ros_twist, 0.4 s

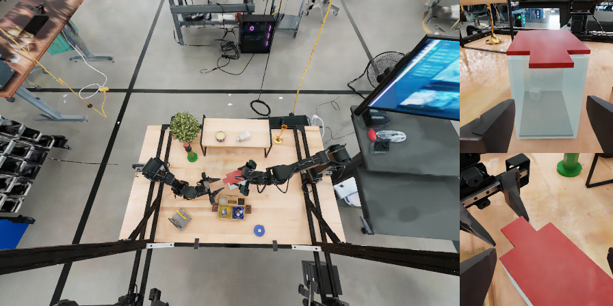R -31 -22 150, 25 78 -57, 95 -30 0, 79. L -55 70 80, 38 -91 -14, -92 -38 0, 49. Camera -302 11 1037, 42 1 -91, 1 -100 0

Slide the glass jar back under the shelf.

right_twist: {linear: {x: -0.112, y: -0.011, z: -0.027}, angular: {x: -0.25, y: -0.05, z: 0.40}}
right_gripper: {position: 0.080}
left_twist: {linear: {x: -0.002, y: 0.000, z: -0.001}, angular: {x: 0.00, y: 0.00, z: -0.01}}
left_gripper: {position: 0.050}
